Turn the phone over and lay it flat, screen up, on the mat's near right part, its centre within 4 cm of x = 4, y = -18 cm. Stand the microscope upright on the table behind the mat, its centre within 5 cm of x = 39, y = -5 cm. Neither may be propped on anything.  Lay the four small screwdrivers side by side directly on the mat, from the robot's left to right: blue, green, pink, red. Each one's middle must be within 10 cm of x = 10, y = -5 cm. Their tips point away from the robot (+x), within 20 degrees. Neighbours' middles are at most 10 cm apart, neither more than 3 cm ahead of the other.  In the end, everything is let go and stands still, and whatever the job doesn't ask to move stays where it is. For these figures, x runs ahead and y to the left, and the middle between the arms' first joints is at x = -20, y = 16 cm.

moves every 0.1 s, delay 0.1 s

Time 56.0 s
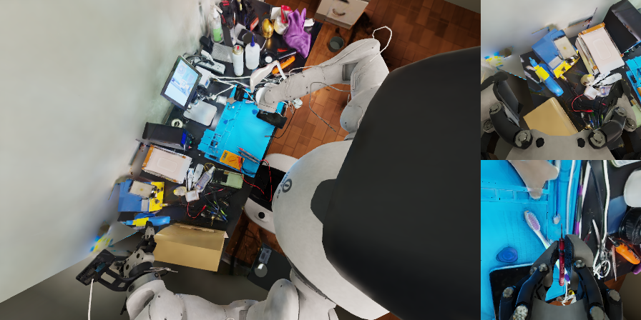C584 R520716364484583553525452584007e601632348 L411641206441558557569499572120e503647135

R496501490
R496500490498501501494
R496500487497502501494
R495500484497502500494
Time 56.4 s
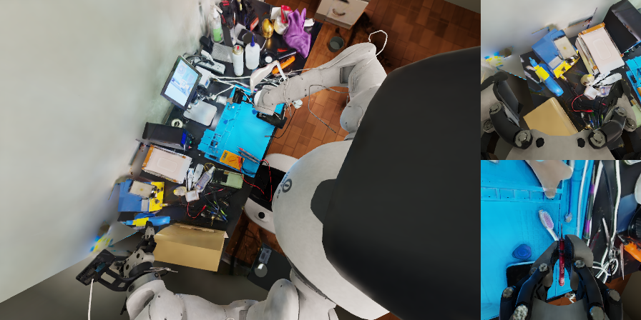C584 R519716359484585550526455585007e600635347 L411641206441558557569499572120e503647135

R495501485497502500494
R494501484496502500494
R495501484496502500494
R494500484496502500494
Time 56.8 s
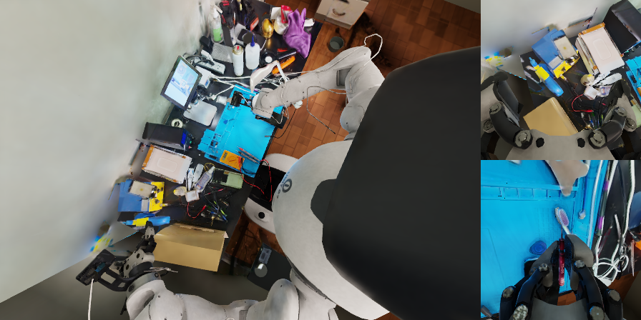C584 R517716353486588546529459586007e597638346 L411641206441558557569499572120e503647135

R495501484496502500494
R496500490
R497501489498501500494
R497501487497501500494
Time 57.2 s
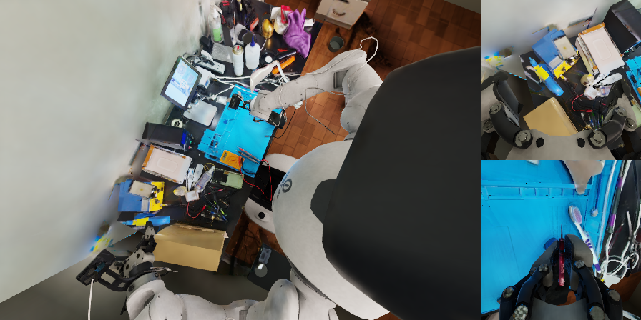C584 R516717348488589543531462587007e595640345 L411641206441558557569499572120e503647135

R495501484496501501494
R495500484496502500494
R495500484497502500494
R494500485497502500494
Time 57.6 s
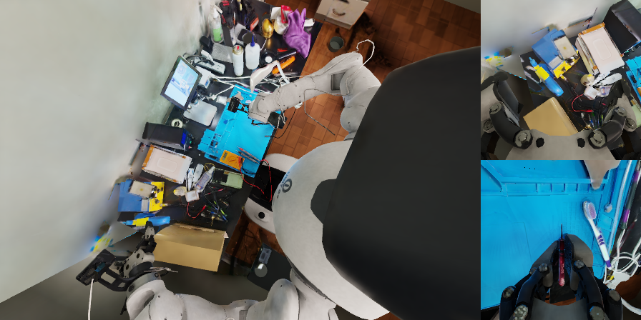C584 R515717342489591539533467588007e594642344 L411641206441558557569499572120e503647135

R496501484496502500494
R496501488497501500494
R497501489498501500494
R497501489498502500494
